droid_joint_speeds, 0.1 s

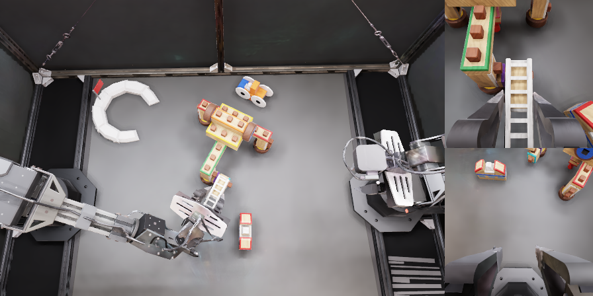R joints 5 -50 39 -3 76 4, 0 -293 241, 0 45 -90, 100 1 0, 40. L joints -19 19 19 51 57 69, 2 21 79, 58 -34 -74, -50 -86 1, 31. Camera -146 0 925, 31 0 -95, -3 -100 -1

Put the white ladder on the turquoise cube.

[0.03, -0.02, 0.02, -0.02, 0.00, 0.01, 0.29, 0.03, 0.00, -0.02, -0.06, 0.00, 0.05, 1.00]
